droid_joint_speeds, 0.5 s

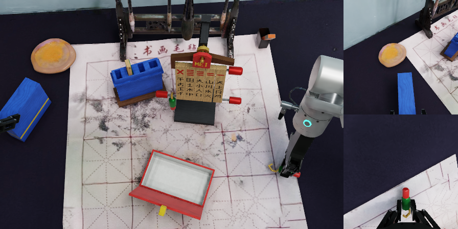R joints 97 33 -130 -80 -119 -47 -51, 381 -199 27, -27 10 -96, -89 34 29, 15. L joints -53 77 66 -93 -68 35 -15, 506 366 108, 56 -31 -77, -49 -87 -1, 51. Camera 164 52 808, 41 -3 -91, -6 -100 0

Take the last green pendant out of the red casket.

[-0.11, 0.01, 0.10, 0.04, -0.08, -0.03, 0.00, 1.00, 0.00, 0.00, 0.00, 0.00, 0.00, 0.00, 0.00, 0.29]
